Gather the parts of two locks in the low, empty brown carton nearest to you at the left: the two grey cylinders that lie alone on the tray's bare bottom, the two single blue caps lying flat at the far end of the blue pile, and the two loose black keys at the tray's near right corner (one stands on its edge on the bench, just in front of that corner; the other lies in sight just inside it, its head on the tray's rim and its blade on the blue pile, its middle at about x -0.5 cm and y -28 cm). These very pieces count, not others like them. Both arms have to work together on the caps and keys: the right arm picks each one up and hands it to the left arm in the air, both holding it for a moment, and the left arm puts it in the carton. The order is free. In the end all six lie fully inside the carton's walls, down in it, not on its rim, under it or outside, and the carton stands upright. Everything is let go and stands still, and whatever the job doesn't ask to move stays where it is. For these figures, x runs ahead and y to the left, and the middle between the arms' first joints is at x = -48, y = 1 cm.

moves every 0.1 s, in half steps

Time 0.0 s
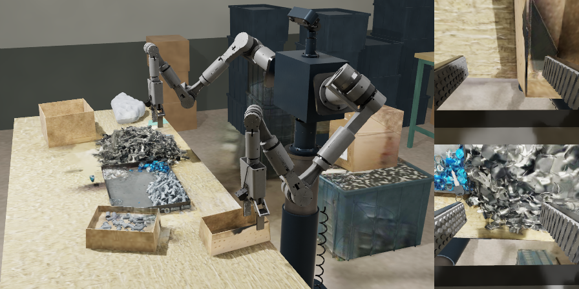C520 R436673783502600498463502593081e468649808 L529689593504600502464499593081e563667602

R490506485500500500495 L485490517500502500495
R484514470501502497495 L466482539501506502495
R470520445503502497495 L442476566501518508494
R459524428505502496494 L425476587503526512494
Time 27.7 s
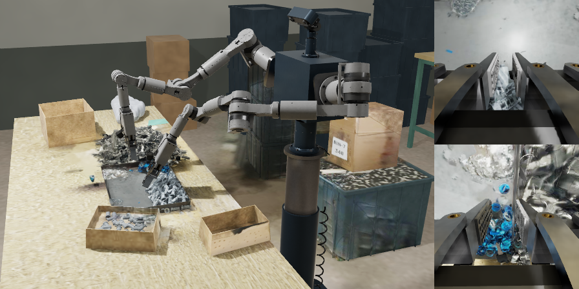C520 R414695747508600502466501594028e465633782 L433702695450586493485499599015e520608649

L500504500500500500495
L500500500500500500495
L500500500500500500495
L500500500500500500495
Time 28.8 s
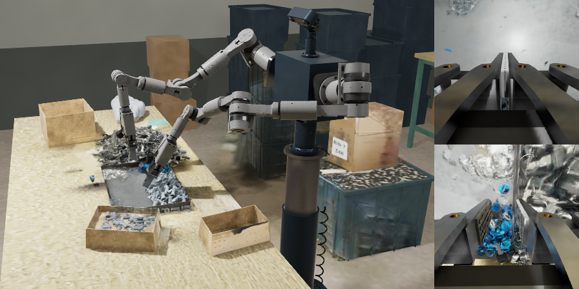C520 R414695747508600502466501594028e465633782 L433703695450587493485499599000e520609649

L500504500
L500504500
L501504502
L500504500
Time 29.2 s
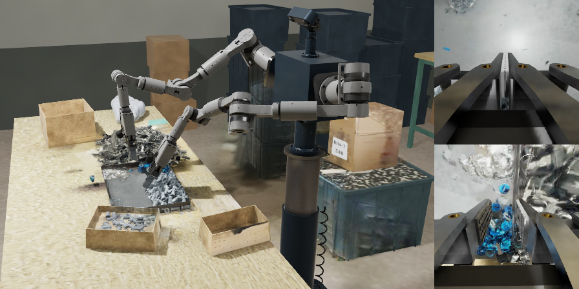C520 R414695747508600502466501594028e465633782 L433704695450587493485499599000e521609650

L500506500
L500506500
L500506500
L500500500
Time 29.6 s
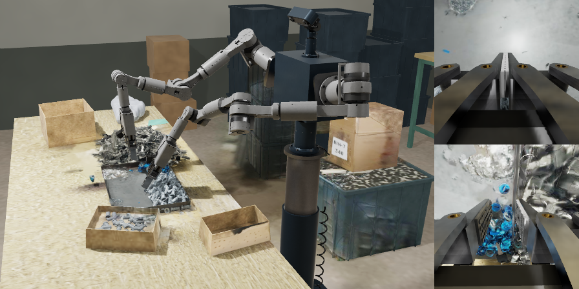C520 R414695747508600502466501594028e465633782 L432704695450586493485499599000e521610650

L500500500
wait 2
L497502499
L495504498
L490504495
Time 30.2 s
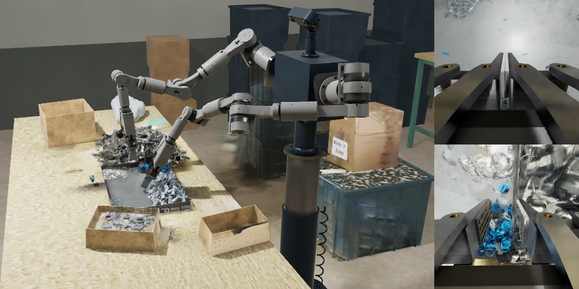C520 R414695747508600502466501594028e465633782 L431704695449586494485499599000e521610651

L484504493
L483504494
L484504493
L492498497
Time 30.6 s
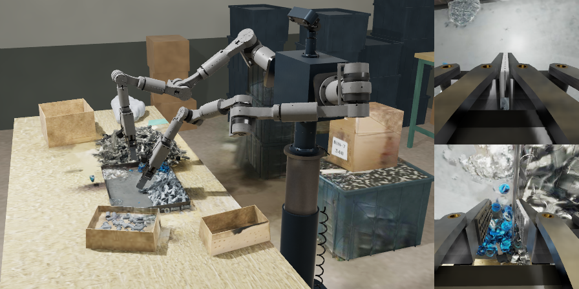C520 R414695747508600502466501594028e465633782 L427704694449586494485499599000e522612653

L498492501
L500490500500500500530
L500488500500500500530
L500492500500500500524
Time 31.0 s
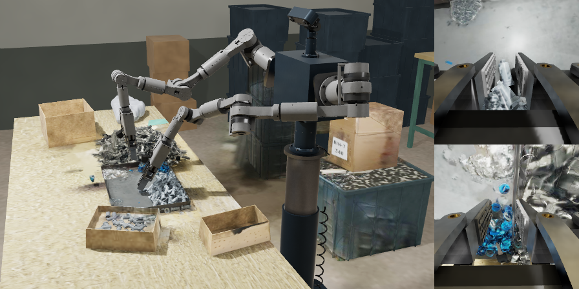C520 R414695747508600502466501594028e465633782 L428704694450586493486500599026e522612653

L500498500500500500507
hold
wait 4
L502502499
L504504500
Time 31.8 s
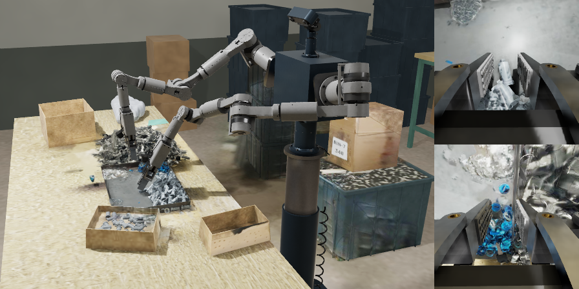C520 R414695747508600502466501594028e465633782 L428704694450587493486499599029e522611652

L504504500
hold
L500502500
L500504500
L500506500
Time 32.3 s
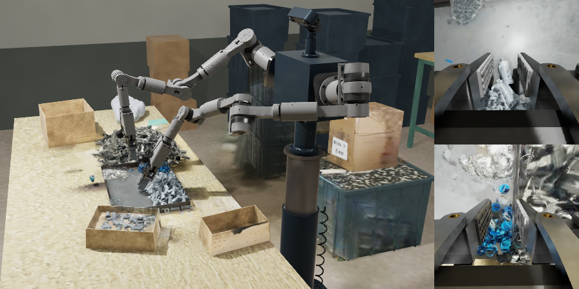C520 R414695747508600502466501594028e465633782 L428704694450587493485499599029e522611652

L499506498
L502506499
L503506501e502496510
L500504500e503496512
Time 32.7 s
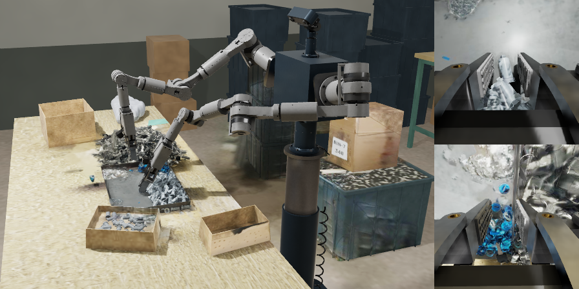C520 R414695747508600502466501594028e465633782 L429706694451587493485499599029e522612653

L499504498
L500504500
L500506500
L500506500
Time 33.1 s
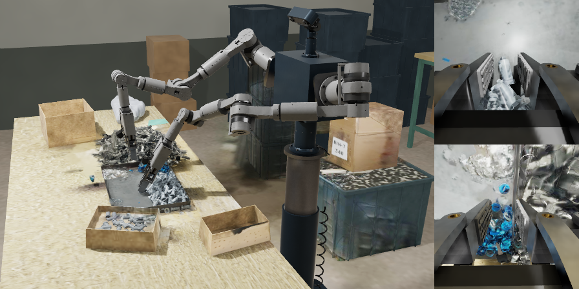C520 R414695747508600502466501594028e465633782 L428706694450586493485499599029e522612653

L500506500
L500506500
L500506500
L500506500
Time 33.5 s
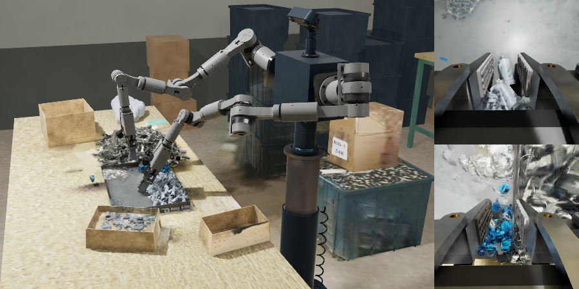C520 R414695747508600502466501594028e465633782 L428707693450586493485499599029e522613654

L500506500
L500504500
L500504500e502498510
L500506500e503498512
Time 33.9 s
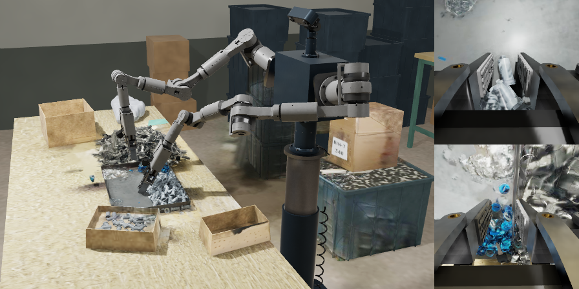C520 R414695747508600502466501594028e465633782 L428707694450586493485499599029e522613654

L500500500
L500500500
L502500499
hold
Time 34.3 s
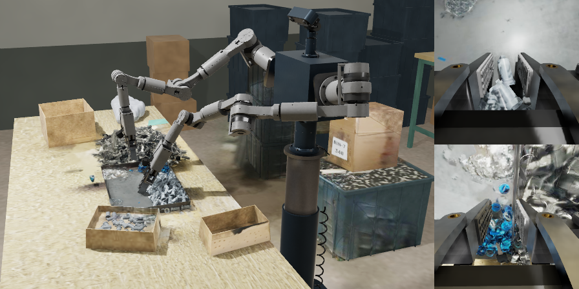C520 R414695747508600502466501594028e465633782 L428707694450586493485499599029e522612654

hold
hold
hold
L500498500500500500495
L500498500500500500495
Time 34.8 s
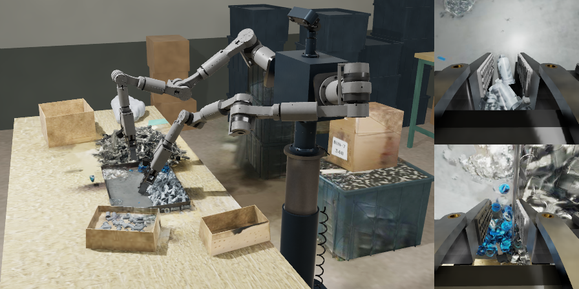C520 R414695747508600502466501594028e465633782 L428707694450586493485499599026e522612654

L500500500500500500494
L500500500500500500494
L500498500500500500495
L500500500500500500494
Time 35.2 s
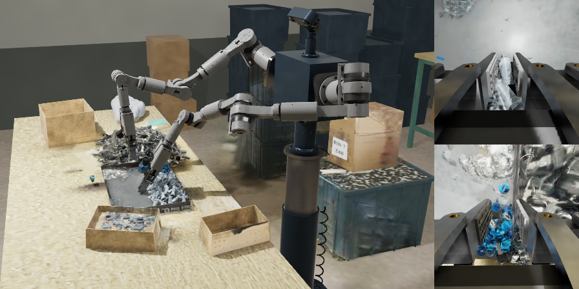C520 R414695747508600502466501594028e465633782 L428707694450586493486499599017e522612654

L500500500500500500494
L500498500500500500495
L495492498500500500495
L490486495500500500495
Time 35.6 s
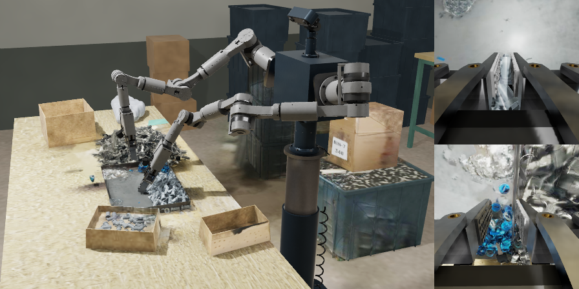C520 R414695747508600502466501594028e465633782 L428707694450587493486499599012e522611654

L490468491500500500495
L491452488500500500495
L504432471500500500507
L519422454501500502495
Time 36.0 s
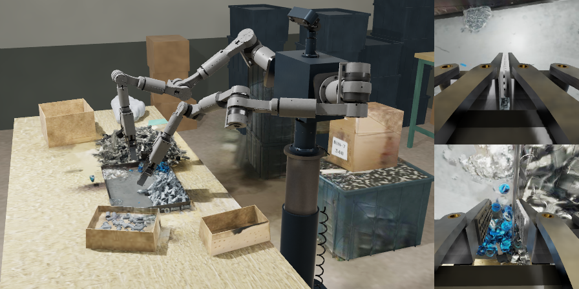C520 R414695747508600502466501594028e465633782 L429697689451587493486499599001e519603646

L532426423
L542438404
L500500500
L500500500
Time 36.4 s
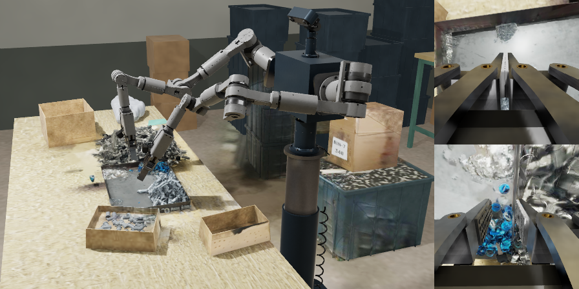C520 R414695747508600502466501594028e465633782 L433689680450586494486499599000e517591632

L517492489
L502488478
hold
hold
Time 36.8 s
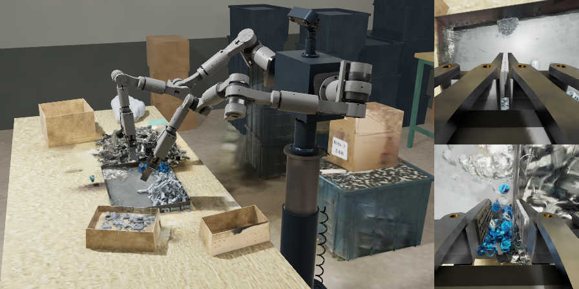C520 R414695747508600502466501594028e465633782 L434688677450586493485500599000e517591630

hold
L496508512500502500528
L492518524499502503528
L486530542499502503524
L484540551499504503507
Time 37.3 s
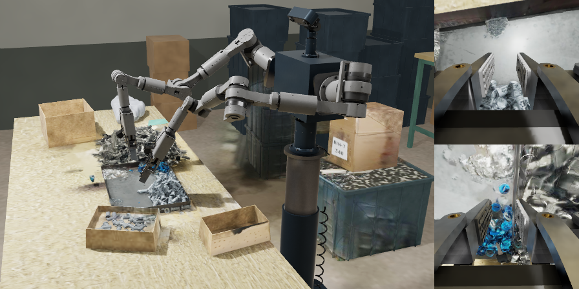C520 R414695747508600502466501594028e465633782 L431692684448585494487499599027e518595636

L483548550
L487552544499502503500
L492544533
L495536521
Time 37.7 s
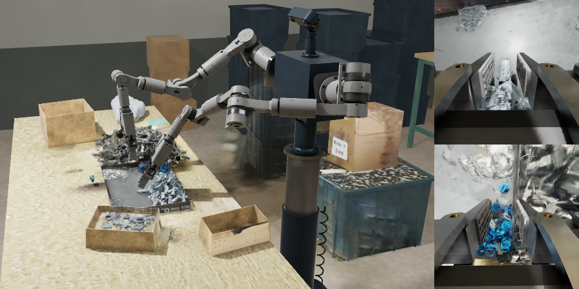C520 R414695747508600502466501594028e465633782 L429701692447585494489500599027e519604647

L499518509
L501506502
Le501510497
hold
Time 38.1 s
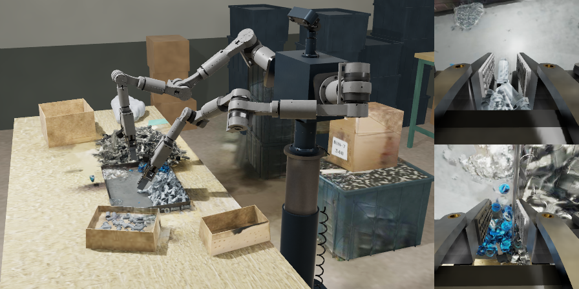C520 R414695747508600502466501594028e465633782 L428703693447584494489500599027e520607648

hold
hold
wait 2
L499500498
L499502496500504500500
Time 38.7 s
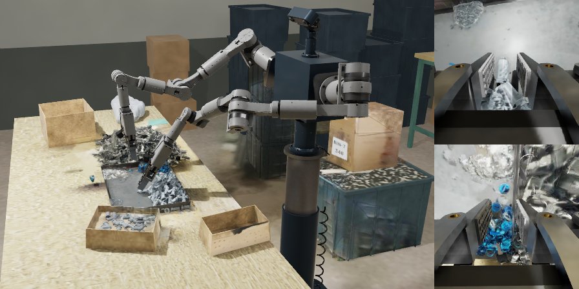C520 R414695747508600502466501594028e465633782 L428703693447585494489500599027e520607648

L499502496
L498502494500504500500
L497502497
L499502496499504498500
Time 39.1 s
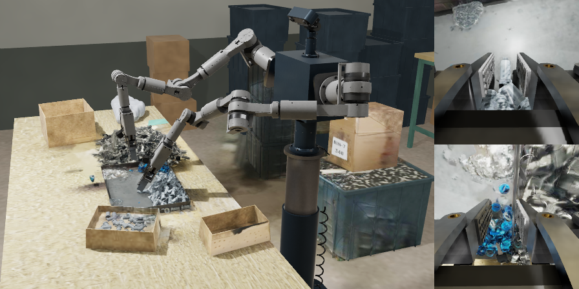C520 R414695747508600502466501594028e465633782 L428704692447585496492500600027e520607646

L499504498
L499504498
L499506498
L500506500
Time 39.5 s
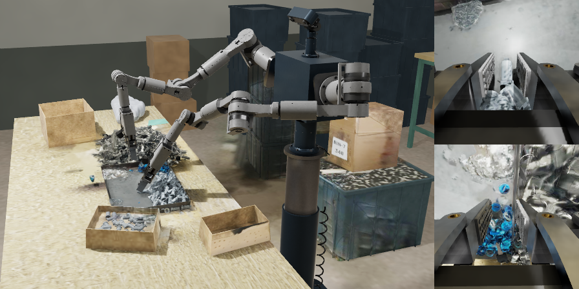C520 R414695747508600502466501594028e465633782 L428704691447585496493500600027e520608646

L500506500
L500504500
L500504500
L500504500
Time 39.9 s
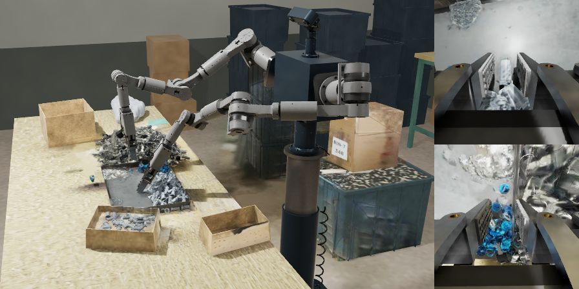C520 R414695747508600502466501594028e465633782 L428705692447585496493500600027e520609647

L500506500
L500506500
L500506500
L499504498
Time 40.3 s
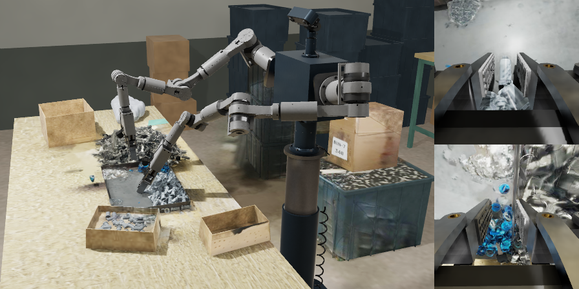C520 R414695747508600502466501594028e465633782 L428706692447585496493500600027e520610647

L499504498
L500504500
L500506500
L500506500
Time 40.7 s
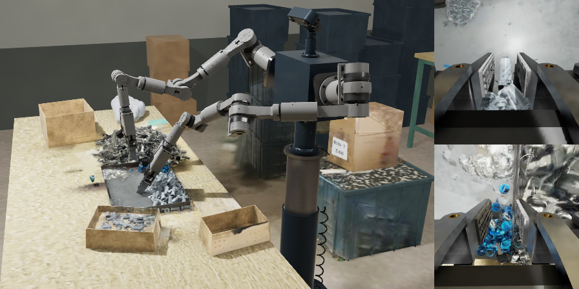C520 R414695747508600502466501594028e465633782 L428707692447585496493500600027e520610647

L500506500
L502506499
L500500500
L500500500
L502500499
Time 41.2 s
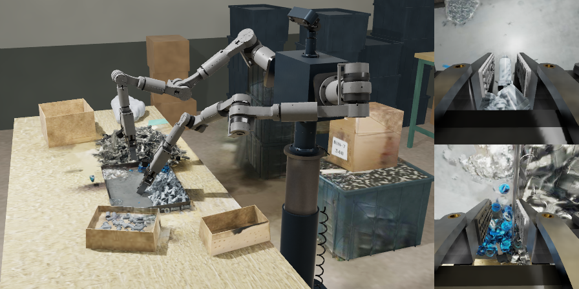C520 R414695747508600502466501594028e465633782 L428707692447585496493500600027e520611648

L502498499
hold
hold
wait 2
L500500500500500500494
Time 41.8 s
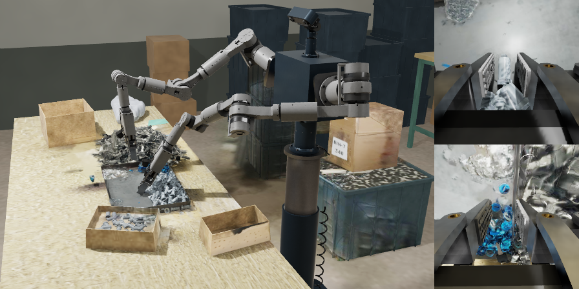C520 R414695747508600502466501594028e465633782 L428707692447585496493500600026e520610648

L502500499500500500494
L500500500500500500488
L500498500500500500489
L500500500500500500490
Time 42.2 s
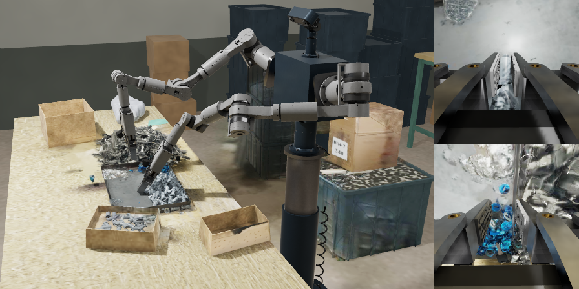C520 R414695747508600502466501594028e465633782 L428707692447585497493500600012e520610647

L501500502500500500493
L500500500500500500495
L500500500500500500495
L500500500500500500504
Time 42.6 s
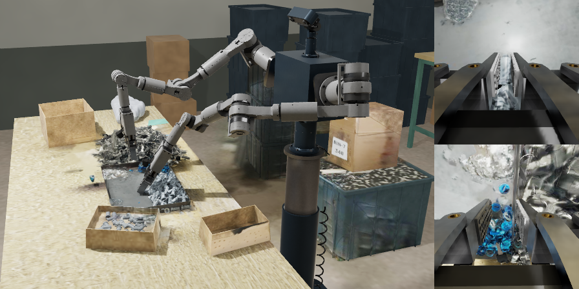C520 R414695747508600502466501594028e465633782 L428707692447585497493500600012e520610647

hold
L499492498
L497486499
L497468493
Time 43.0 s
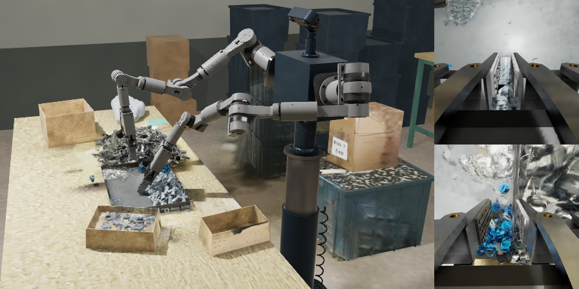C520 R414695747508600502466501594028e465633782 L428706692448585496493500600012e520608646

L499452487
L505434470
L516426457
L524430430
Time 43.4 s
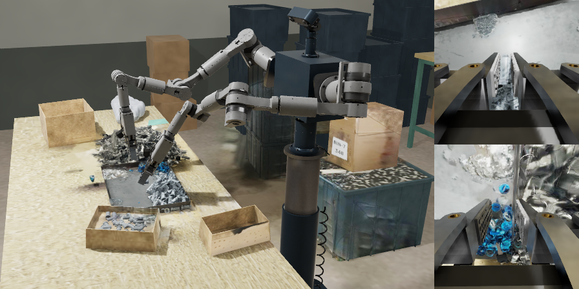C520 R414695747508600502466501594028e465633782 L431693685448585497493500600012e518597634

L533438414e501454382
L548454402500496500500e511472375
L563472402499494498500
L580488402496490495500
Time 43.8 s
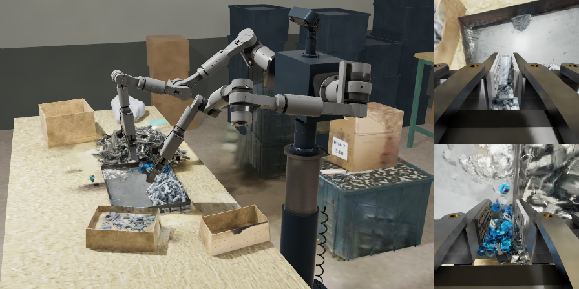C520 R414695747508600502466501594028e465633782 L443685665448585493490502599012e520590611

L588494406496488495500
L596500411498486494500e531512409
L601500411497484493500e535524413
R500504494499500503500 L604504419497484493500
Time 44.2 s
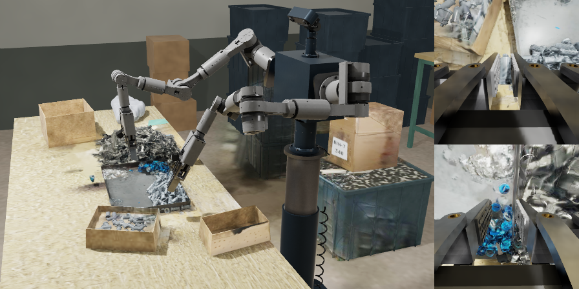C520 R414695746508600502466501594028e466634782 L464685646454587485479505598012e527591593

R497508488498500505500 L601502418496484495500
R499512486498500507500 L602504415495484493500
R499520487498500507500 L604504414495484493500e547536428
R499526487498498505500 L602504415495484493500e553550426
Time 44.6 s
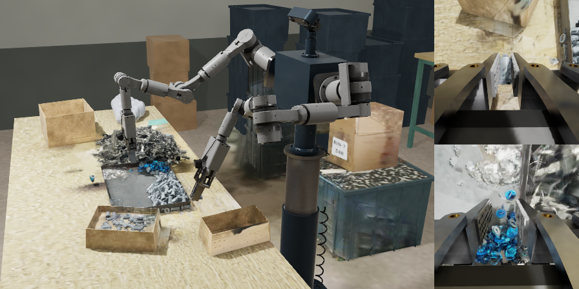C520 R413698743503600501466500594028e468637781 L485685628459588477468510594012e536599580

R500528489498500505500 L605510418497484493500
R501528491498500505500 L600510420498486494500
R501528491 L608526430503482490500
R500526496 L598530444505482490500e641782623
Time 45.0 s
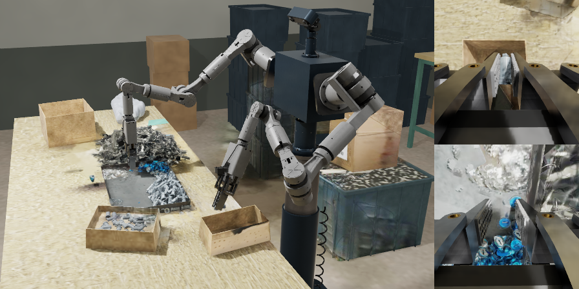C520 R412703741500600499465501594028e470641781 L504685610465588468460517590008e558645579

R502524499 L580528462505484491500e609692646
R501514502 L541516488505492496496
R501504502 L515512505506496498494
L500502500502500499493
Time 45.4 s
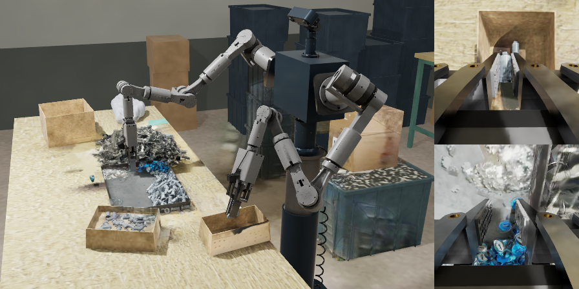C520 R413706741500600499466501594028e471641781 L512687606469590468456516588012e569666595

L500500500500500500495
L500500500500500500504
hold
R500502500
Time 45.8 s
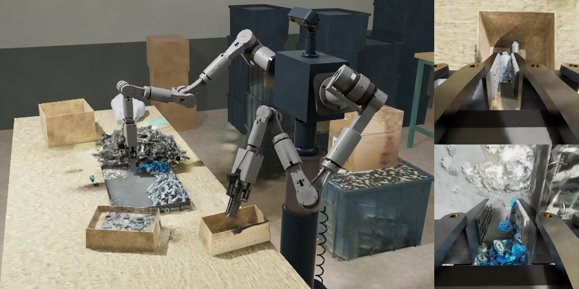C520 R413706741500600499466501594028e471641781 L512687606469590468455516588012e569666595

R502506499
R500506500
R500506500
R500504500
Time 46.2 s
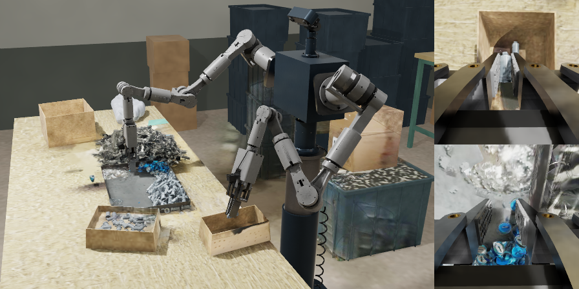C520 R413707741500600499466501594028e471642782 L512687606469590468455516588012e569666595

R500504500
R500506500
R500506500
R500504500
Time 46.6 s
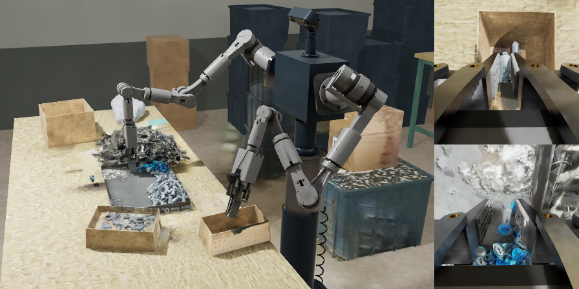C520 R413708741500600499466501594028e471642782 L512687606469590468456516588012e569666595

R502504499
R502506499
R500506500
R500504500
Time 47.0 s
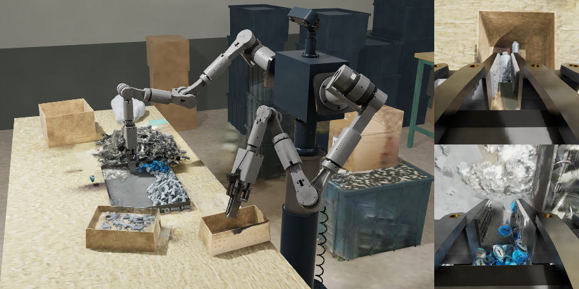C520 R412708741500600499466501594028e471642782 L512687606469590468456516588012e569666595

R501506502
R500500500
R500500500
R501500502
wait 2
R501500497
R503502497
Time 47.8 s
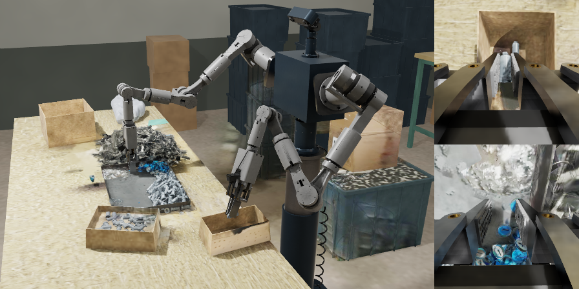C520 R412708741500600499466500594028e471642782 L512687606469590468456516588012e569666595

R503502492
R505502490
R506502487
R506502487
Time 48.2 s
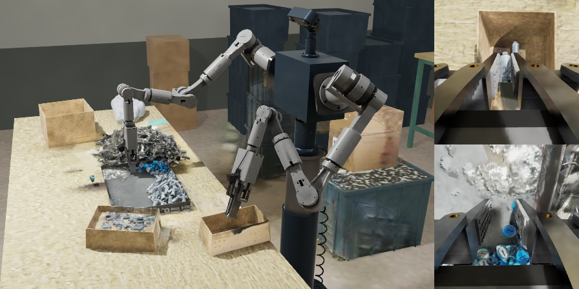C520 R413708740499600500466500594028e471642780 L512687606469590468456516588012e569666595

R505496491
R501490497
R501492508502500495500
R499494520503500490500
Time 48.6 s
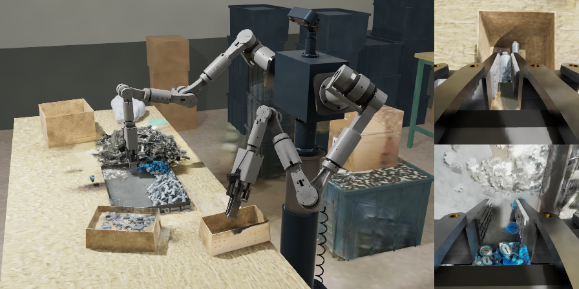C520 R414708740503600500465501594028e471640780 L512687606469590468456516588012e569666595

R498496522505500490500
R498498522505500490500
R499500513502500495500
hold
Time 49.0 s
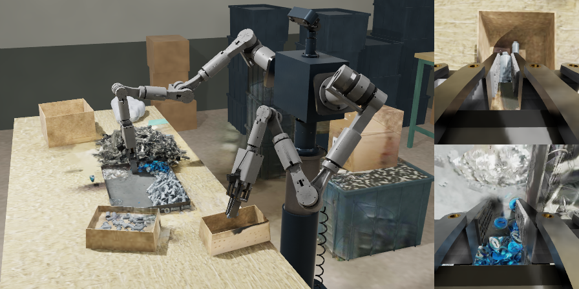C520 R414707744508600503466500594028e468636780 L512687606469590468456516588012e569666595

hold
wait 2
R501500497496500506500
R502500495494500513500
R503504497494500513500
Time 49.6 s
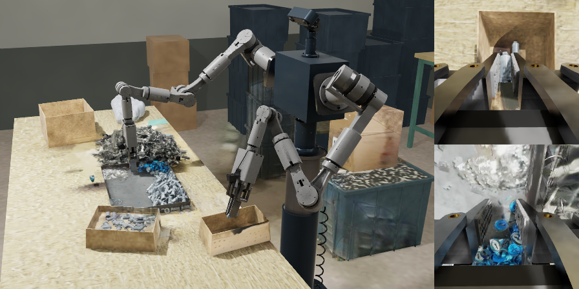C520 R413707743502600500465501594028e470641782 L512687606469590468456516588012e569666595

R502506499497500508500
R501506502
R503506501
R502506499
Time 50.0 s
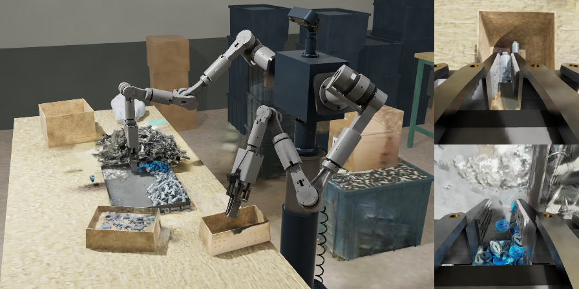C520 R414708743500600499465501594028e472644783 L512687606469590468456516588012e569666595

R500506500
R500504500
R500504500
R500506500
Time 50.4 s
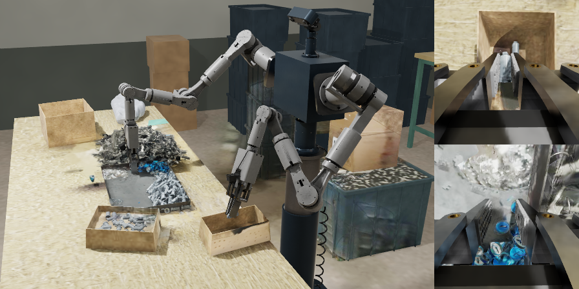C520 R413708743499600499465501594028e472644783 L512687606469590468456516588012e569666595

R500506500
R500500500
R500500500
hold
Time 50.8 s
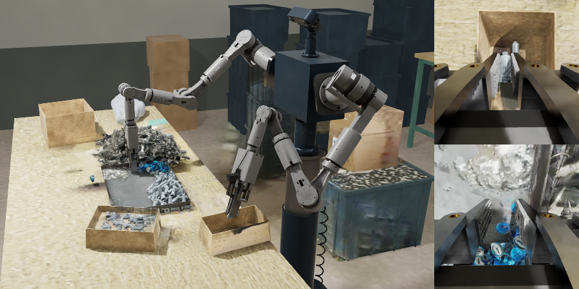C520 R413708742499600499466501594028e472644783 L512687606469590468456516588012e569666595

R501500502
R501498502
hold
R501500497
